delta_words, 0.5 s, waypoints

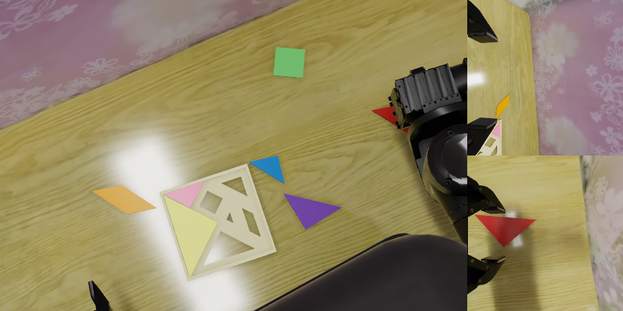R 265 1042 219, 16 99 5, 27 0 -96, 70. L -216 889 -15, -25 57 79, 95 -1 31, 107. Camera 1080, 0 99 16, 100 0 0

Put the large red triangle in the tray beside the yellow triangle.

R right 4 down 33 away 6 tipnear 1 cw 4 tipleft 1
